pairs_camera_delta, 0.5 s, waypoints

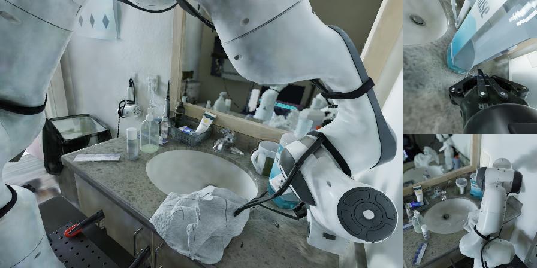R 319 195 571, 29 26 92, 84 -53 -11, 0. Camera 403, 11 -92 -39

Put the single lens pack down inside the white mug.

position x=+10 y=+22 z=+15 rotation rx=-0.8 ry=+1.1 rz=+1.1 grip=+1
